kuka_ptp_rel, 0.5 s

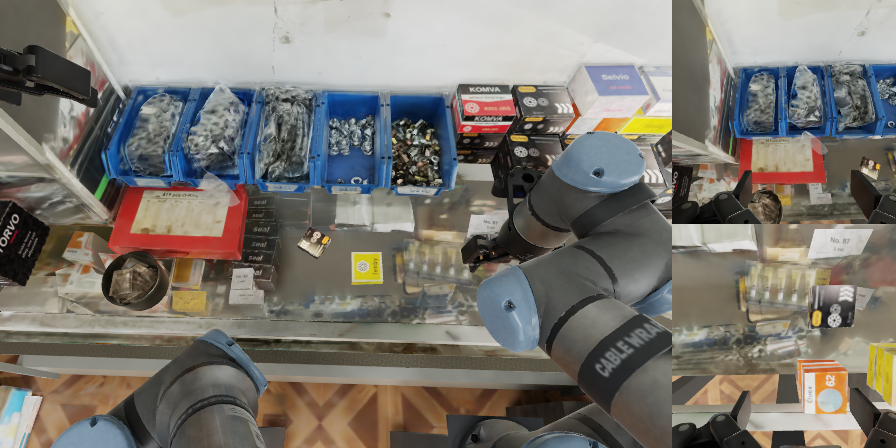R joints -67 -70 -142 -58 90 22, 317 -286 103, 0 0 -100, 0 -100 0, 88. L joints -45 -53 -111 -86 69 42, 376 321 432, 48 -3 -87, -4 -100 1, 88. Camera 58 -10 734, 48 2 -88, 3 -100 -1

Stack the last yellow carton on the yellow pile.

R: PTP_REL {A1 16.78, A2 -11.60, A3 5.48, A4 6.17, A5 0.01, A6 15.79}
R: GRIP(87.2)
